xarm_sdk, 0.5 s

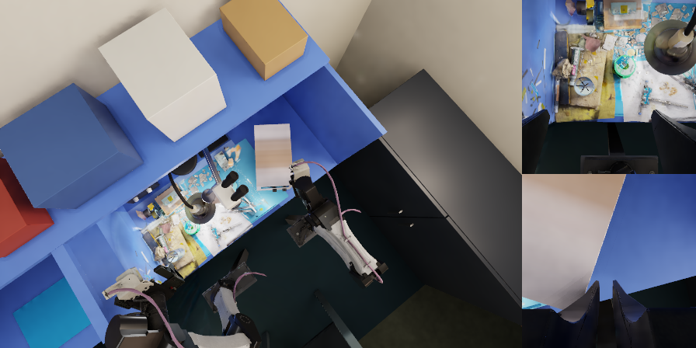R 189 -259 157, 68 -20 -70, -25 -97 4, 11. L 206 282 399, 77 -1 -64, 0 -100 1, 87. Camera 167 -63 1139, 13 -10 -99, -59 -81 0
right.set_servo_cartesian([189.5, -259.4, 157.2, 176.5, -45.3, -11.7])
right.set_gripper_position(106)
left.set_servo_cartesian([206.2, 282.3, 399.4, 179.1, -50.4, 0.7])
left.set_gripper_position(850)

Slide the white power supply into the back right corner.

right.set_servo_cartesian([170.4, -195.7, 138.4, 177.0, -52.0, -26.0])
right.set_gripper_position(443)
left.set_servo_cartesian([206.2, 282.3, 399.4, 179.0, -50.4, 0.8])
